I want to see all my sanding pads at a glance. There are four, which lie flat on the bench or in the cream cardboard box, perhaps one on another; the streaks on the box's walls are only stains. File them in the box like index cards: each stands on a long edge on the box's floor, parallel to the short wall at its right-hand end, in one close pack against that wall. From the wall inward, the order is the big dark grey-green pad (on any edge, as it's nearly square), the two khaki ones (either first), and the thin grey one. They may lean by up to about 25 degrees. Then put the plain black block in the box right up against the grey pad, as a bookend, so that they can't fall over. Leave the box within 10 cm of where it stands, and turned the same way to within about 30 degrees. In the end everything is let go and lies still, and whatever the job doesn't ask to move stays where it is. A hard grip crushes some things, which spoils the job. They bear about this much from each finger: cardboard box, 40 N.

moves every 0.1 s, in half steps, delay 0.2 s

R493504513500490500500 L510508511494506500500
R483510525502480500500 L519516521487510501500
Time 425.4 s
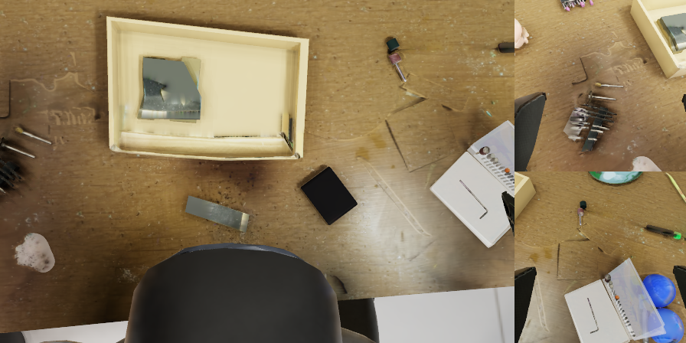C585 R571665262470558576594504535082e570662199 L431670261529559576594497466082e433666200

R466520551502458500500 L537528549476524506500
R456528569504444501500e530484545 L549540566467534510500
R448536578504430501500e536474561 L561552579459544516500
R438540575503424505500 L566562581454548519500e460434626
R440532551505426505500 L562564573454548526500e477426626
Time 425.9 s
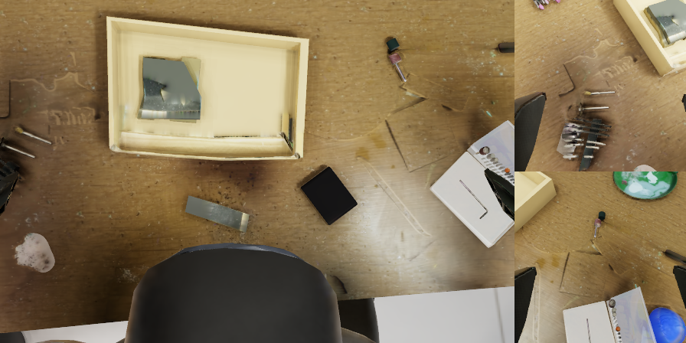C585 R566668271452557566582503557082e573661205 L438674271537570561587497451082e427661211

R445528523505432505500 L558562564456546528500
R452524492505438503500e510484535 L553558552463544532500
R454518478507440504500e510482525 L547558543464544536500
R453512457507440506500 L547560528466550545500
R453510449506442508500 L553554526471554550500
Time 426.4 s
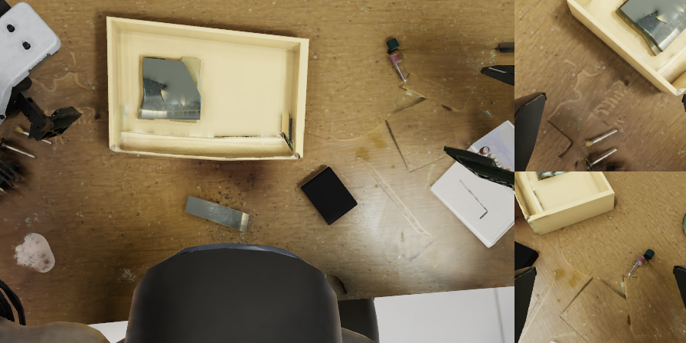C585 R554675278423553535544504590082e577658218 L453683289537589526564496423082e425647239

R458510444505446505500 L558550508478558556500
R462510445502450507500 L562544499483560558500
R471506460502464507500 L559532494493558554500
R481500470503474505500 L555526495500552549500
R488494489505486503500 L543522501505540538500
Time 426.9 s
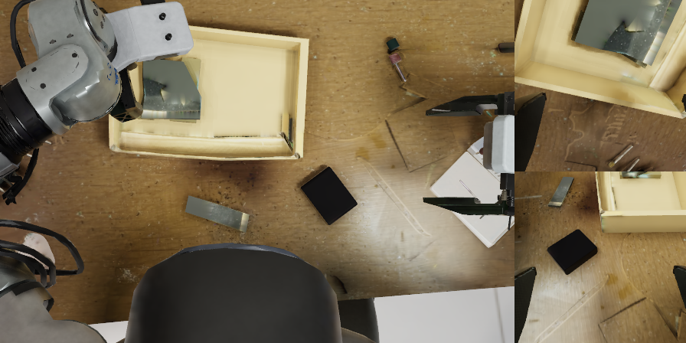C585 R546680267413550503506504600082e580653219 L470694291508600497524495403082e441643260

R496490499504492501500 L537522507508530527500e564490524
R499490506e508472508 L521518514509516515500e540496514
R500490506e510468509 L514518512507508506500
R499490506 L509506513506502500500
R496490507505502505500 L509494515507502498500
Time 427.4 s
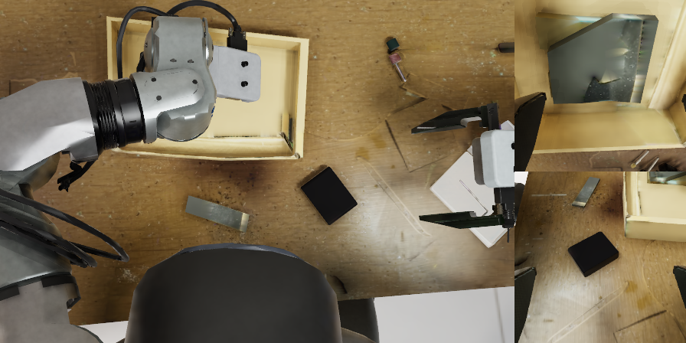C585 R544680264413549495496505600082e581650220 L478702288484599496499496400082e455643266

R499490506 L508486517507502498500
R500492506 L509486515507502498500
R500496502 L507484514507502498500
L509484515507502498500
L507486514507500498500
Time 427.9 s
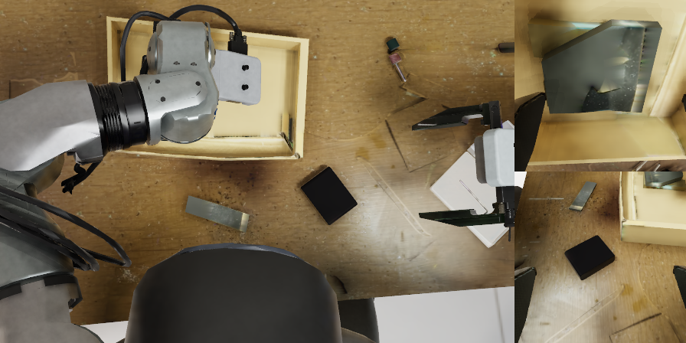C585 R544679265412548496497503600082e581647221 L478704288484599496499496400082e455645266

L504490509
L502494507
L503496505
hold
hold
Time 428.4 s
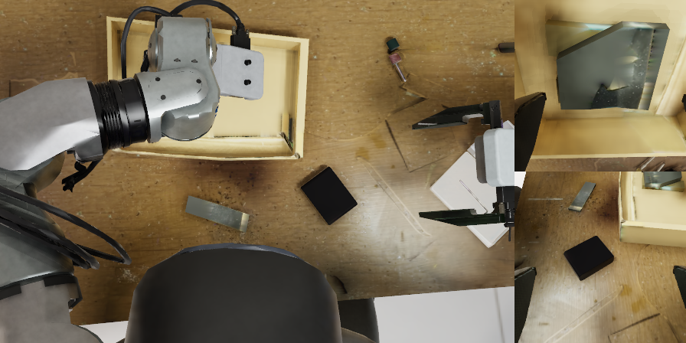C585 R544679265412548496497503600082e581647221 L479702289485599499498499400082e456644266

hold
L496508501
L491514504
L489524503
L487528503
L489528501
L492524500
